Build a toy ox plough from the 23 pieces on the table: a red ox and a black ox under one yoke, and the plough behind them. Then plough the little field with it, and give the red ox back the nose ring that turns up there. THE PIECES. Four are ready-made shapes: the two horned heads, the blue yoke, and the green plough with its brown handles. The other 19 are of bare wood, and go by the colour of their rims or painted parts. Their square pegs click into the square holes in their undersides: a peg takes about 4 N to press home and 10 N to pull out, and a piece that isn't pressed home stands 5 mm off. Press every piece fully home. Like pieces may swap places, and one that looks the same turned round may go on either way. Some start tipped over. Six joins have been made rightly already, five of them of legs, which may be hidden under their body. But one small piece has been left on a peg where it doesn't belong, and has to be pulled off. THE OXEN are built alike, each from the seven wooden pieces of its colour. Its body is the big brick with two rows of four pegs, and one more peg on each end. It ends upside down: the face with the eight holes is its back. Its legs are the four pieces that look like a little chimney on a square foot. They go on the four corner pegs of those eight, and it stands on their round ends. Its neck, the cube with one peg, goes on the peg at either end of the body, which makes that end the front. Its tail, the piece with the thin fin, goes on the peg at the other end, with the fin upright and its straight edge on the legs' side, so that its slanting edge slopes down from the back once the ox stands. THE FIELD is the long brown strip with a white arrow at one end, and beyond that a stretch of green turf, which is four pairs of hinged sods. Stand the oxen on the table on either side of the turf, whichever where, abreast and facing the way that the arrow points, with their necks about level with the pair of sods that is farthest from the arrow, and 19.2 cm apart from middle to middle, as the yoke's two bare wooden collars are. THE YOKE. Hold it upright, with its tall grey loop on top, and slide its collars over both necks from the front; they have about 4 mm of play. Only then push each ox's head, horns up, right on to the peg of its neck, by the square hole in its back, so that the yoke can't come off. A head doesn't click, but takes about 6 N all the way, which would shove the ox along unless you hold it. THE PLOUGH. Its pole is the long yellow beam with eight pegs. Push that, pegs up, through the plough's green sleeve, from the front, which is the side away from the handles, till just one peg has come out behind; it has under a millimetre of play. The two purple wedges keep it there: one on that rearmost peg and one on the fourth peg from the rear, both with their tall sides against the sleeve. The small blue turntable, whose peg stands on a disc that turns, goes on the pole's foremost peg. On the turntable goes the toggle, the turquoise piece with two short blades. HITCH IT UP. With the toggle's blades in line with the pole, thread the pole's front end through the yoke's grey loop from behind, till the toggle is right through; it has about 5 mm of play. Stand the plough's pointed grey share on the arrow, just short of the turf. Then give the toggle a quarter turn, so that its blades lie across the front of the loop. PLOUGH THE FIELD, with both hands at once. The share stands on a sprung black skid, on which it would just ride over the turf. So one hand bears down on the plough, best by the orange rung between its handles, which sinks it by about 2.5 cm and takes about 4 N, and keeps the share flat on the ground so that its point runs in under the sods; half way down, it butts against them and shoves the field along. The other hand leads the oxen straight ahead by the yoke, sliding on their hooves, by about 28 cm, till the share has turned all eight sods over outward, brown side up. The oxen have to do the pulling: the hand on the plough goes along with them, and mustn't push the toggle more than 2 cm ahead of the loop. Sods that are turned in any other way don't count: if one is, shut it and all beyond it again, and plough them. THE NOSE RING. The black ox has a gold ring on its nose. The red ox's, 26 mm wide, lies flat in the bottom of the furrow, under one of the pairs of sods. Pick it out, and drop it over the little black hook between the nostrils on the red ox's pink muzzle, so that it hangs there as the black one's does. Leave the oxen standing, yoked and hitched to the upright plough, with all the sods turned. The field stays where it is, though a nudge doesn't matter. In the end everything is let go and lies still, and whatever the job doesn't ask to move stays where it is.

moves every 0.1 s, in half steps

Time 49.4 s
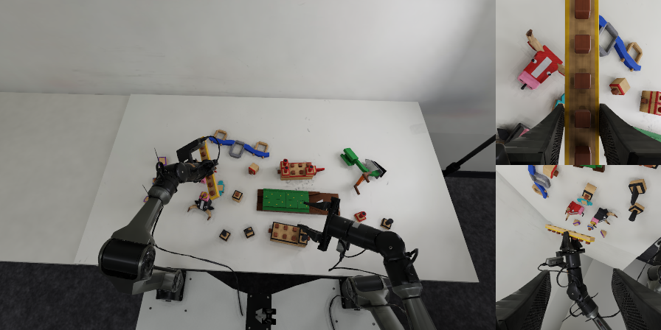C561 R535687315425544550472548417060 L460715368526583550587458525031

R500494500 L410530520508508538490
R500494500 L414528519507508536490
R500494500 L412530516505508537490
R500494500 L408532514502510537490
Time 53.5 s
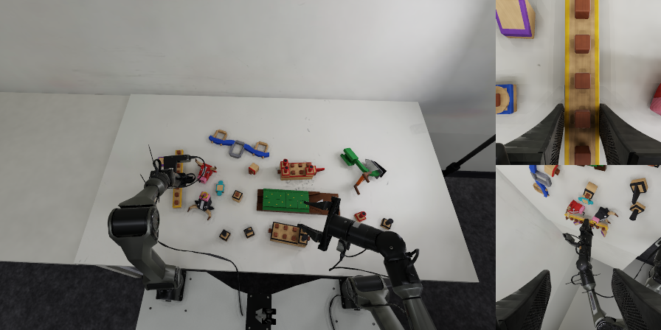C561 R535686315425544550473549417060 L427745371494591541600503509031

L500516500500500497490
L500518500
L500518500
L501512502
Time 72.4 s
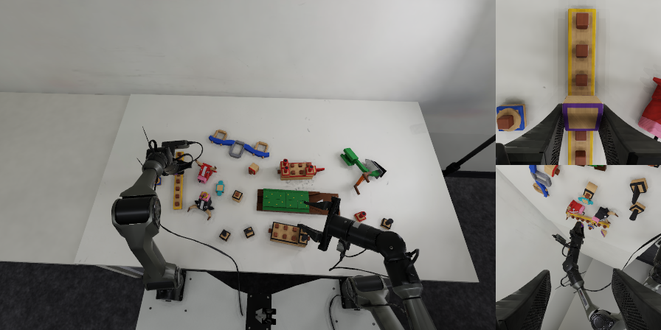C561 R535686315425544550473549417060 L426739379496596529600501510031

hold
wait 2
L499506498
L499510498
L499508498
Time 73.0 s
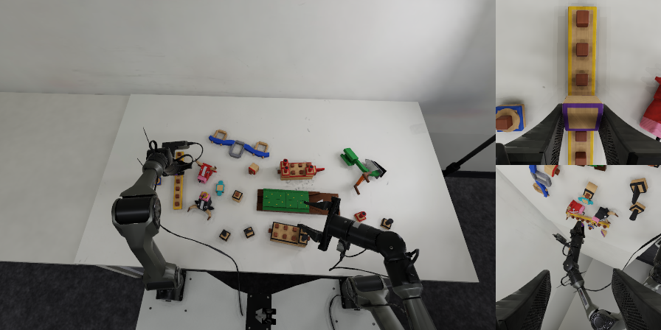C561 R535686315425544550473549417060 L426740379496596529600501510031

L499504498
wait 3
L498502501
L500506503
L500508503
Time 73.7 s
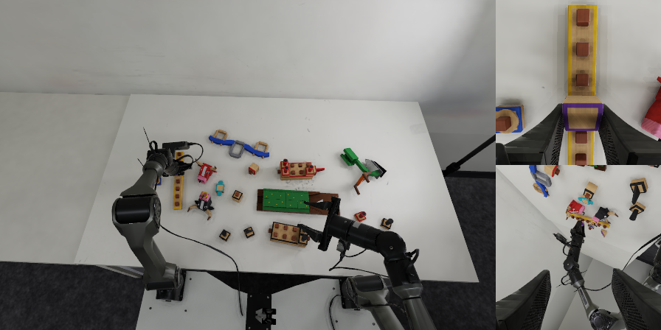C561 R535686315425544550473549417060 L426741379496596529600501510031

L500510500
L500510500
L500510500
L500508500
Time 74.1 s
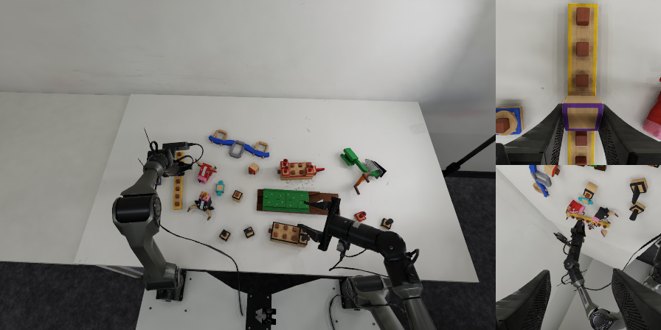C561 R535686315425544550473549417060 L426741379496596529600501510031

L500508500
L499508498
L499508496
L501508494
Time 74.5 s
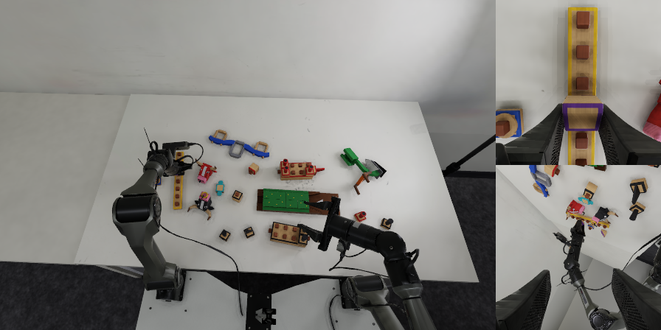C561 R535686315425544550473549417060 L426741380496595530600501510031

L501508494
L501508494
L501508494
L501508494
L501508494
L501508494
L501508494
L501506494
L500494497
L499482498
L499470496
L501456494
L500458500
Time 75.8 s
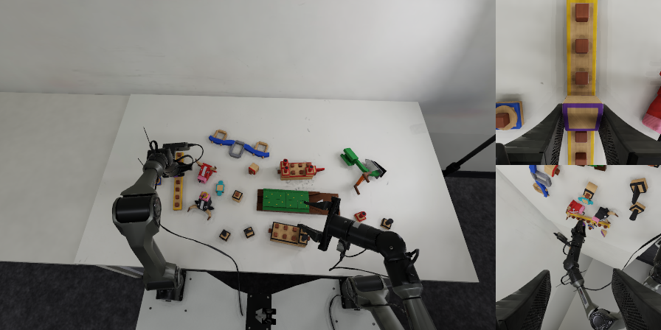C561 R535686315425544550473549417060 L426741377496597526600501509031

L501460507
L499464511508500501490
L499468514508500501490
L499468514508500501490
L499468514508500501490
L499468514508500501490
L499468514508500501490
